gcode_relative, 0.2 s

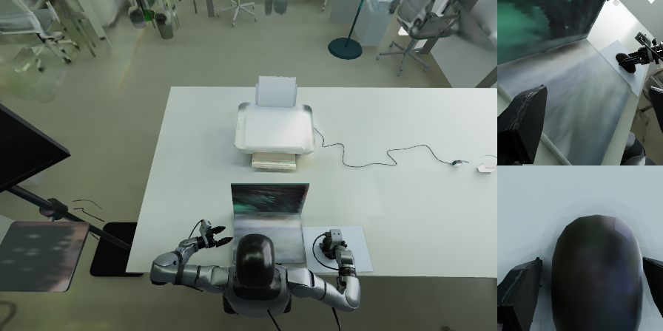R 187 -343 14, 45 4 -89, 3 -100 -3, 77. L 195 133 146, 42 -88 -22, -67 -47 58, 79. Camera -92 21 1204, 51 2 -86, 3 -100 -1

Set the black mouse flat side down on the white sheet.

T1 G91 G1 X1.1 Y0.8 Z0.1 A0.4 B-0.2 C0.3 S79.6
T2 G91 G1 X0.0 Y0.0 Z0.0 A0.0 B0.0 C0.0 S79.8
